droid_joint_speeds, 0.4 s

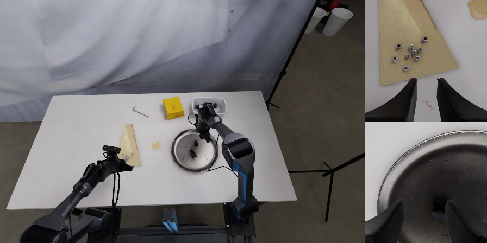R joints 26 118 -87 0 61 94, 396 -173 77, 7 2 -100, -96 -28 -8, 45. L joints -18 65 -27 -1 27 1, 242 233 114, 49 -13 -86, -24 -97 1, 21. Camera -117 -44 1026, 53 -3 -85, -6 -100 0

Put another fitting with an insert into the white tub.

[0.03, -0.01, 0.03, 0.00, 0.05, 0.02, 0.55, -0.02, 0.00, -0.01, 0.03, 0.02, -0.04, 0.79]
